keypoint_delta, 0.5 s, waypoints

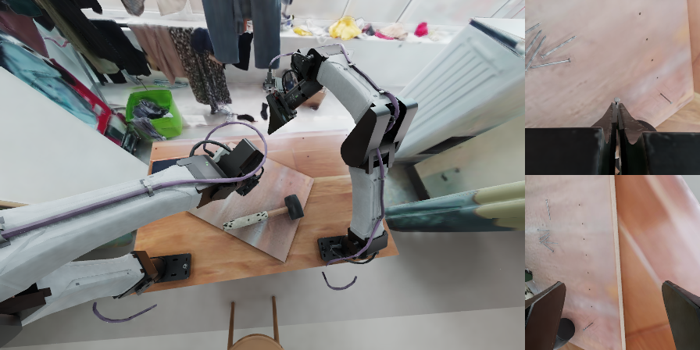R 66 440 378, -69 70 -14, 41 55 73, 87. L -4 478 174, 20 87 45, 69 -45 57, 1. Camera 565, 5 92 39, 100 -5 0

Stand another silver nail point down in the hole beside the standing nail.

R500500500500500500500500500 L513513491531452542533451562
